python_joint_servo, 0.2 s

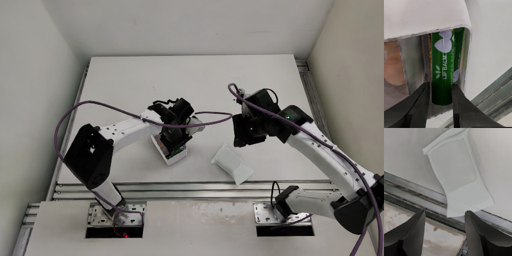R joints 33 68 67 -60 -2 20, 197 -142 203, 38 32 -87, 32 -93 -20, 38. L joints -42 95 67 -51 2 13, 224 101 87, 10 -16 -98, -83 -56 0, 19. Camera -175 21 939, 50 0 -86, -1 -100 -1
right.servo_j([0.583, 1.181, 1.162, -1.042, -0.044, 0.343])
right.gripper.move(0.038)
left.servo_j([-0.739, 1.661, 1.177, -0.893, 0.043, 0.229])
left.gripper.move(0.019)

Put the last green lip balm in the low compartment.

left.servo_j([-0.741, 1.663, 1.178, -0.898, 0.042, 0.227])
left.gripper.move(0.000)
